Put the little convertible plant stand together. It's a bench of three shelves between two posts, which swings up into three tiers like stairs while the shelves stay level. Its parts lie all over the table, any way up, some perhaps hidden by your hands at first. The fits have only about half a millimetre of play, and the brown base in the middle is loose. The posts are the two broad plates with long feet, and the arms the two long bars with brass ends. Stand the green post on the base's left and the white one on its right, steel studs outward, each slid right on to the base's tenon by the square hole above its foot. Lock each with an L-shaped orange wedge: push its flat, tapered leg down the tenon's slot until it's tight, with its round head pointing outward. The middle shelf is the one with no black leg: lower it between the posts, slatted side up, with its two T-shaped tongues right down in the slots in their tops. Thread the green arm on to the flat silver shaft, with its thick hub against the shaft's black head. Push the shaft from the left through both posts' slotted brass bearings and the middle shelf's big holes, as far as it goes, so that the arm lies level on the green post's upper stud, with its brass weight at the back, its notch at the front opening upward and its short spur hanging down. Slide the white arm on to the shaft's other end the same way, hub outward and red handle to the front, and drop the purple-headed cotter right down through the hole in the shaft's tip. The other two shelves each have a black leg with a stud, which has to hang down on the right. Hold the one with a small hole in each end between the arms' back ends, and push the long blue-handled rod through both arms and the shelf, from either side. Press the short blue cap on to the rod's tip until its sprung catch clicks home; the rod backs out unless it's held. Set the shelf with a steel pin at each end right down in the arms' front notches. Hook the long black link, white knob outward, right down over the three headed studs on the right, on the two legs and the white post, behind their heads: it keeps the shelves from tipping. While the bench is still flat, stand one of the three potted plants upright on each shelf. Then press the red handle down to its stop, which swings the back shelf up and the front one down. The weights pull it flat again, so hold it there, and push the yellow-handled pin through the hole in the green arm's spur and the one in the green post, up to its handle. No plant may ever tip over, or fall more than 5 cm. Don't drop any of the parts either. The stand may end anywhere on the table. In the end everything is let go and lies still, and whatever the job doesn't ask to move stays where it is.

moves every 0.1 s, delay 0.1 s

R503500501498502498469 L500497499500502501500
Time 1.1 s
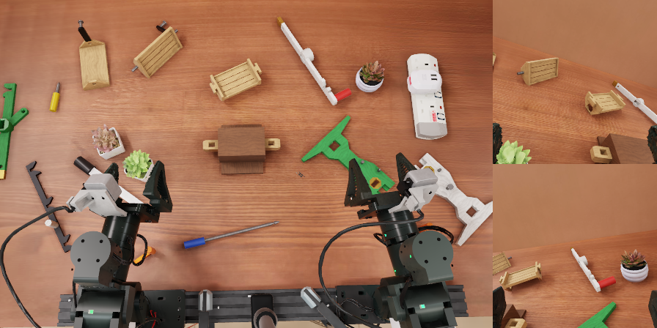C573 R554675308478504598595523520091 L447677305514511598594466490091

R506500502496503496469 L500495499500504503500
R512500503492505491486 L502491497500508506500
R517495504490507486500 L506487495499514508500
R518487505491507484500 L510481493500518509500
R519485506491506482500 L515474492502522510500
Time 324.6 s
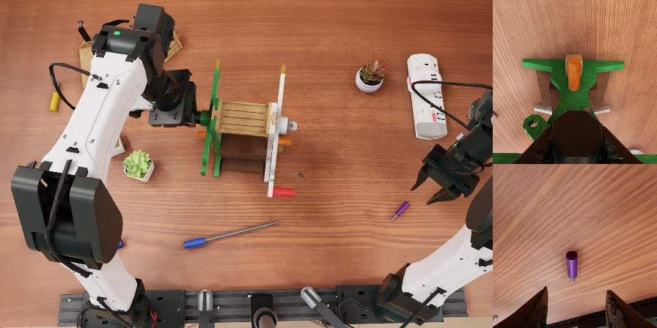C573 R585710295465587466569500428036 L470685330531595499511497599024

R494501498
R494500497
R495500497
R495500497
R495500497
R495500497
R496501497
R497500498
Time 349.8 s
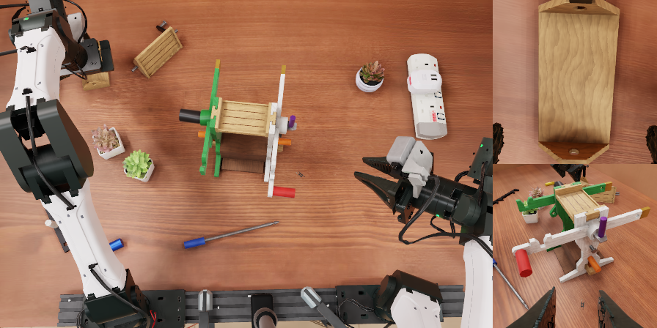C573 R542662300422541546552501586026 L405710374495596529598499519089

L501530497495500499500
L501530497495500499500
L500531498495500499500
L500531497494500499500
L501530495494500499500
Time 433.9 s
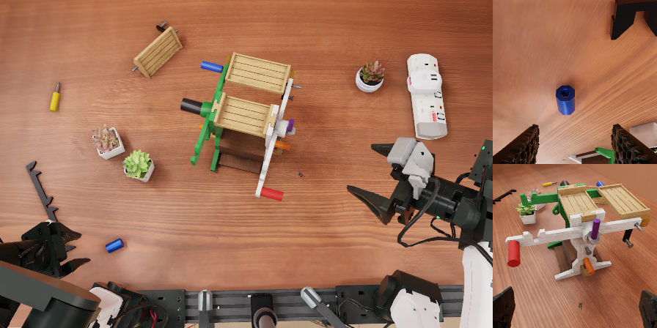C573 R542661299423541548553500585079 L416706270543588521459497591044

L513511499499497497500
L513510499499498497500
L512507498500499497500
L510506498
L508505498
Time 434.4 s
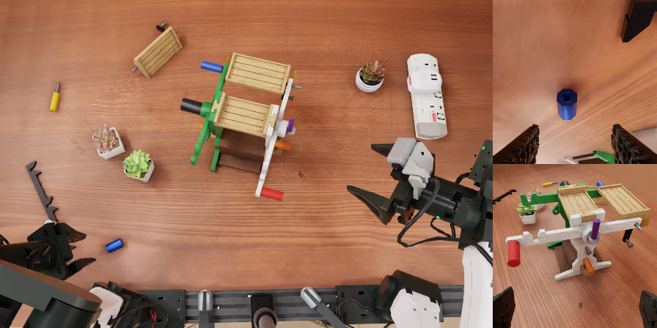C573 R542661299423541548553500585079 L417708270543588522457498590044

L508505498
L508504498
L508504498
L506503498
L504502499
L502501500
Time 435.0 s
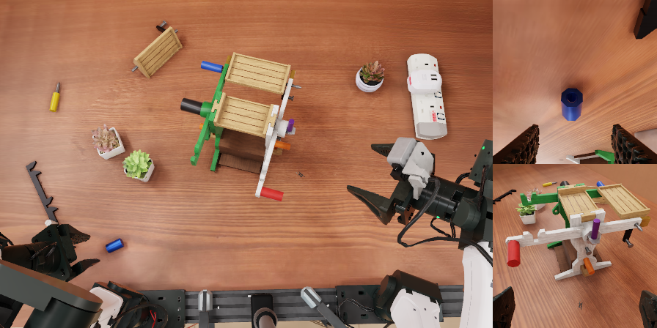C573 R542661299423541548553500585079 L419709270544587522457499590044

hold
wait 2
L502503500
L503505500
L505506500
L505506501
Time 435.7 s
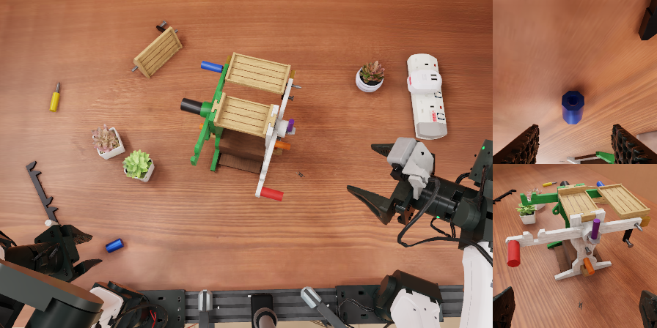C573 R542661299423541548553500585079 L420711270544587522457498590044

L506507501
L506507502499499499500
L505505501
L504505501
L504506501
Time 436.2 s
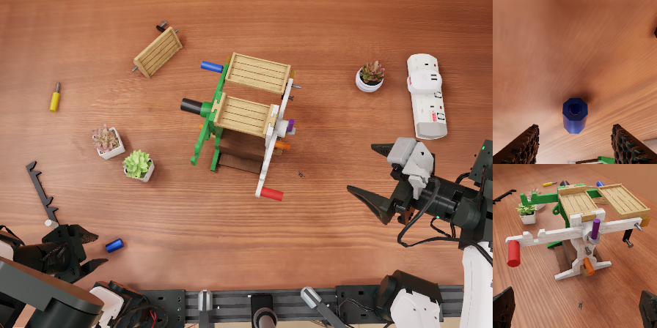C573 R542661299423541548553500585079 L422713270544587522457498590044

L505507501
L505506501
L505507501
L505507501
L507508501498499498500
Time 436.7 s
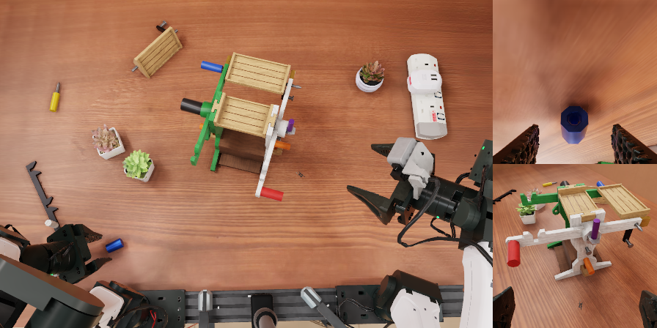C573 R542661299423541548553500585079 L423715271543587523457497590044

L506508501498499497500
L507508501498499497500
L506508501498499497500
L506506500499499497500
L504503499498499497500
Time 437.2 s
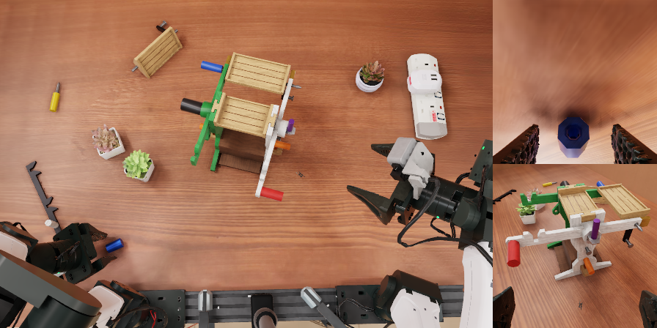C573 R542661299423541548553500585079 L425718272543587523457498590044

L503502499
L502502499
L501501499
L502501499
hold
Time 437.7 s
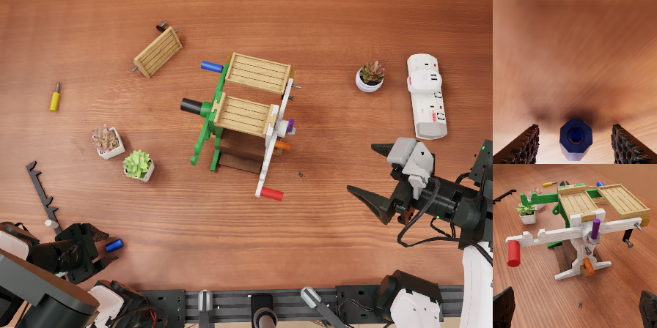C573 R542661299423541548553500585079 L425718272544587522457499590044

hold
hold
hold
L499500501500500501460
L499500501500500501460
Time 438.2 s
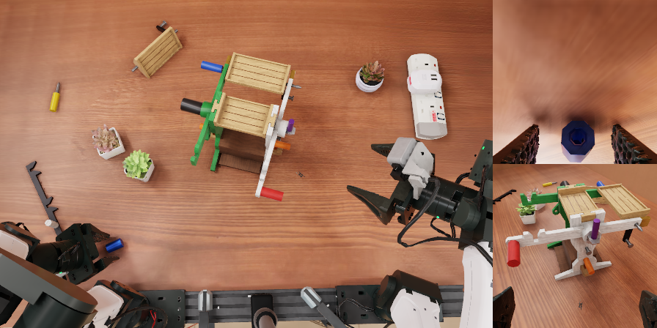C573 R542661299423541548553500585079 L425719272545587522456500590020

L499500500500500500480
L499500499500500500483
L499500499500500500483
L499500500500500500483
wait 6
L499490500
L499480500
L496472502
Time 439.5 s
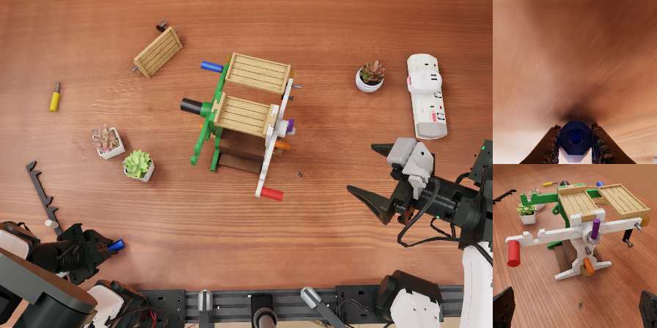C573 R542661299423541548553500585079 L428717271549585519457504590018

L490469506504501506490
L491478505504501505490
L493488505503501505490
L494494503502500503490
L495495503502500503490
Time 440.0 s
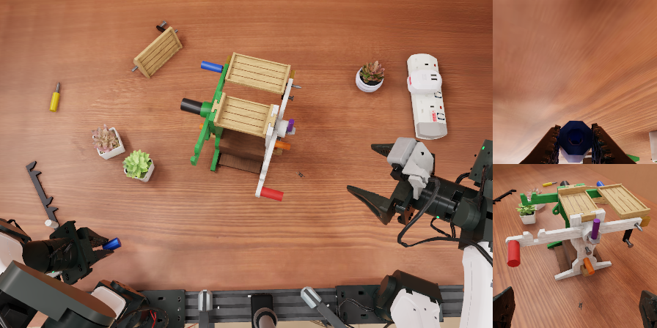C573 R542662299423541548553500585079 L426710271547586521457502590018

L495495503502500503490
L495495503502500503490
L496496503
L497497502
L499498501
hold
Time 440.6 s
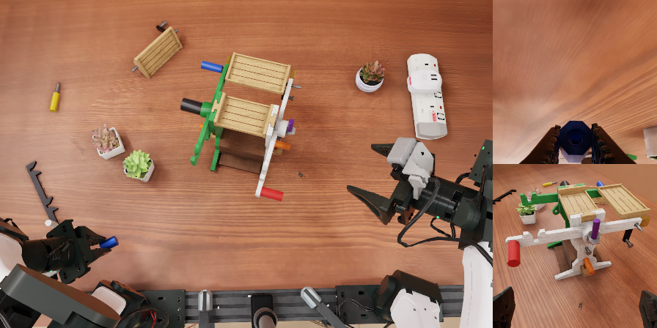C573 R542662299423541548553500585079 L425709272545587522457499590018

hold
hold
hold
R500497501501500499460
R500495502502499498460 L499500500
R493493505499497498482 L501491505502501500490
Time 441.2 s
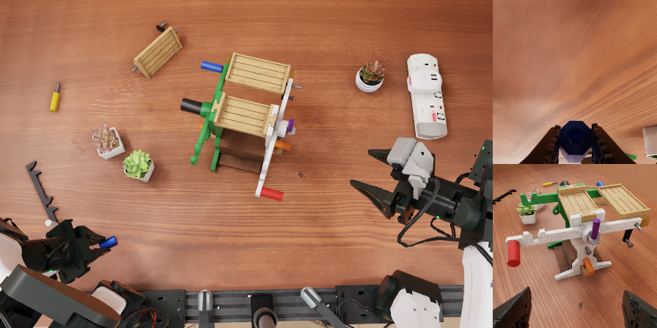C573 R542662299423541548553500585040 L425709272544587522457499590018

R487491508497496498500 L504482509504501501490
R477488513494494498500 L509474518508502502490
R471486517490494499500 L514471524511503502490
R468486519487495499500 L518469528512502501490
R480489515490499499500 L514479520508500499490
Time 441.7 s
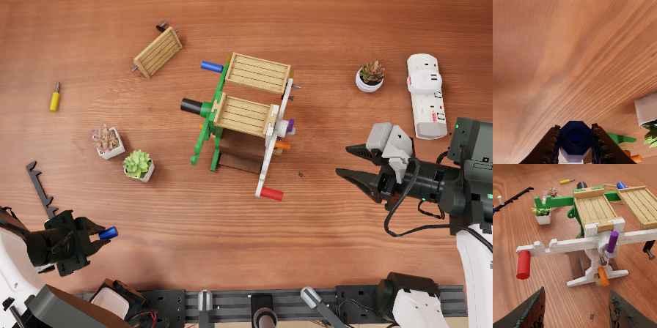C573 R531661304417546531540510591040 L429698279541586529464486592018

R479491515490499499500 L517481522509499498490
R472491517490497499500 L521481525511501498490
R465490521489494499500 L524477530514502499490
R463492521488494498500 L525475533515502498490
R462492521488494498500 L527475532514502496490
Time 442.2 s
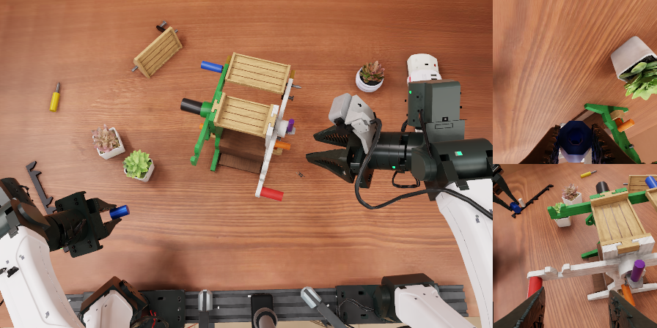C573 R517661310415551514531526592040 L437690289541581541472468591018

R462492519488494498500 L527476531513502496490
R461493518488493499500 L527476530513501496490
R460494518488492499500 L527476530512501496490
R460493517488492499500 L525477528511501496490
R462493515489492500500 L525477527510502496490
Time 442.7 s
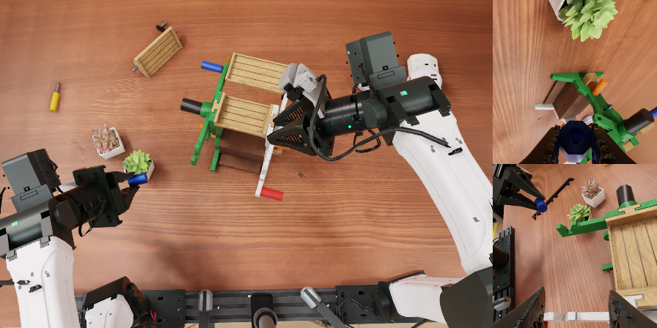C573 R503662316416554495522542588040 L447681301544572554479450584018

R463493514490492501500 L525477527511502497490
R464493513491492501500 L525476528511502498490
R465493512492492501500 L523477528511501499490
R467494511493492502500 L522478528511501499490
R469494511494493502500 L522480529511501499490
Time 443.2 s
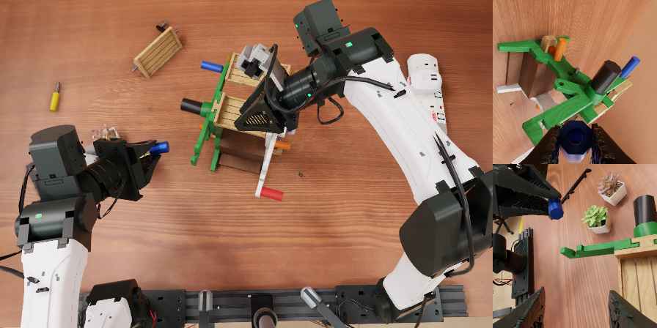C573 R490663321419554477514556582040 L458670313550558564486433573018

R478493507497495502500 L514489520506499499490
R476494507496494502500 L511490517504499499490
R473494508495493502500 L512489517505499500490
R475496508498494503500 L510490515505499500490
R476500505497494503500 L505495508502499500490
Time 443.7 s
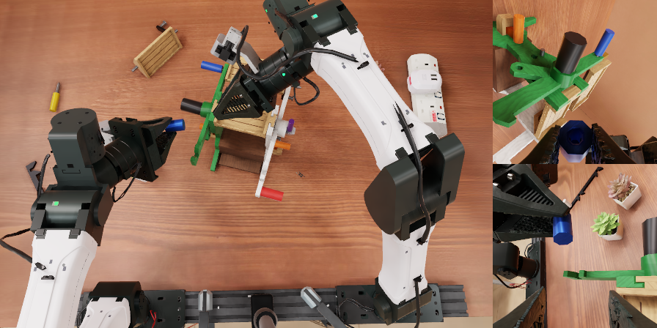C573 R481664325421551467509564576040 L465665320553551568488425565018

R479497504496494502500 L501499505
R481495504498494503500 L501499504
R483498503500495503500 L501498504
R485498501501496503500 L500499504
R490493499502497504500 L500498504
